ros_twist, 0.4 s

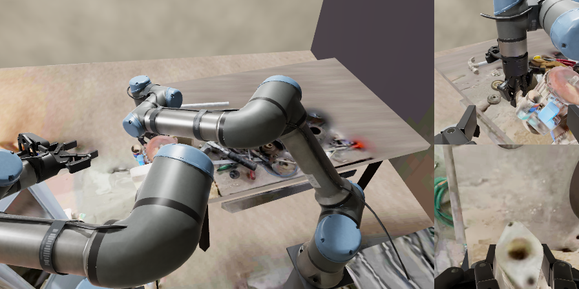R 565 126 98, -16 -6 -99, 1 -100 6, 45. L 402 329 337, 66 -67 -35, -70 -72 6, 88. Camera -256 90 953, 67 -17 -72, -25 -97 0

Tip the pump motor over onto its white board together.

right_twist: {linear: {x: 0.026, y: 0.002, z: 0.000}, angular: {x: 0.00, y: 0.00, z: 0.00}}
right_gripper: {position: 0.005}
left_twist: {linear: {x: 0.009, y: -0.017, z: -0.030}, angular: {x: -0.10, y: -0.19, z: -0.21}}
left_gripper: {position: 0.088}
